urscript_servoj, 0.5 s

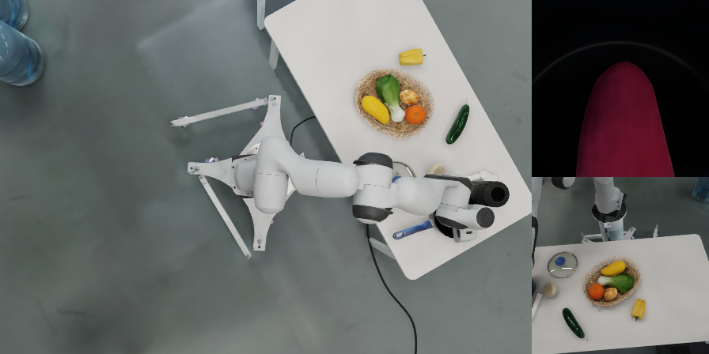R joints -9 54 -9 -81 6 134 25, 693 -203 52, -3 -5 -100, 4 -100 5, 40. Camera -52 -3 2008, 2 0 -100, 100 -7 2
servoj([-0.1564, 0.9427, -0.1516, -1.4072, 0.0969, 2.3328, 0.4297])
rq_move(126)

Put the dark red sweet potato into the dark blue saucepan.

servoj([-0.1865, 0.9545, -0.1228, -1.3791, 0.1347, 2.3206, 0.3845])
rq_move(142)
